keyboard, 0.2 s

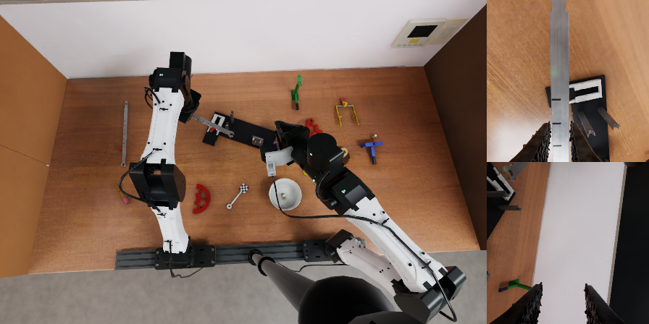R 98 625 302, -49 35 80, -13 -93 33, 31. L -181 754 422, -5 98 21, 48 -16 86, 13. Camera 949, 0 95 31, 100 0 0

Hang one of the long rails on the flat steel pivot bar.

R> a8 r1 s4 i2 q1 l1 x1 L> d31 r10 s37 q6 l3 x13
